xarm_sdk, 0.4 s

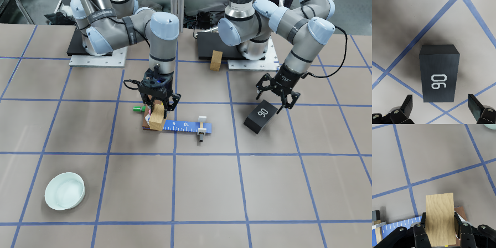R 450 -60 123, 32 -9 -94, -28 -96 -1, 45. L 395 345 101, 25 -24 -94, 69 72 0, 88. Camera 891 -2 803, -51 5 -86, 1 100 5
right.set_servo_cartesian([449.9, -60.0, 123.3, -179.7, -19.2, -16.2])
right.set_gripper_position(434)
left.set_servo_cartesian([395.4, 345.1, 100.6, 180.0, 20.3, 136.1])
left.set_gripper_position(850)

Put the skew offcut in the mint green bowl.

right.set_servo_cartesian([594.8, -179.6, 121.2, -179.8, -18.9, -38.3])
right.set_gripper_position(48)
left.set_servo_cartesian([395.2, 345.0, 100.5, 180.0, 20.2, 136.0])
